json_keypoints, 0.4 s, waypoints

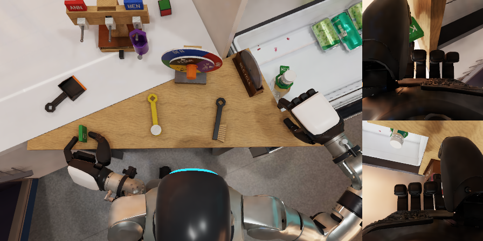R 244 -257 78, 16 57 -81, 73 48 49, 35, tips -65 75 187, -70 128 192, -56 85 122, -74 95 116, -93 101 109. L 188 309 26, 93 34 -16, 31 -94 -17, 30, tips -25 -70 196, -26 -121 201, -29 -83 134, -49 -87 131, -70 -93 128. Camera 81 27 878, 18 0 -98, -1 -100 0
{"right": {"points": [224.1, -325.6, 174.5, 223.7, -270.6, 64.4, 263.6, -244.3, 91.0], "thumb": [-64.6, 75.0, 186.5], "index": [-69.8, 127.6, 191.9], "middle": [-55.9, 85.2, 121.9], "ring": [-74.2, 94.6, 116.5], "little": [-92.6, 101.3, 108.6]}, "left": {"points": [76.2, 268.4, 44.4, 195.4, 285.2, 21.4, 179.9, 332.3, 30.0], "thumb": [-24.7, -69.8, 196.0], "index": [-26.0, -121.3, 201.1], "middle": [-29.1, -83.2, 134.3], "ring": [-49.1, -87.5, 130.7], "little": [-70.0, -93.0, 128.3]}}

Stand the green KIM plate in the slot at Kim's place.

{"right": {"points": [224.0, -326.1, 174.0, 223.0, -271.4, 63.6, 264.0, -244.5, 90.8], "thumb": [-64.4, 76.5, 186.0], "index": [-69.7, 126.7, 191.5]}, "left": {"points": [80.0, 269.5, 41.9, 198.2, 289.9, 18.5, 182.9, 333.8, 26.9]}}
